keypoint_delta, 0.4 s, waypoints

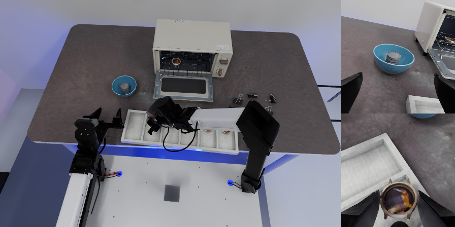R -65 798 431, -57 70 42, 59 0 80, 45. L -240 738 426, 20 17 96, 96 -21 -16, 88. Camera 857, 1 87 49, 100 -2 0

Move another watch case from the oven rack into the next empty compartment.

R499535500507501509491501489 L500500500504499499496501501
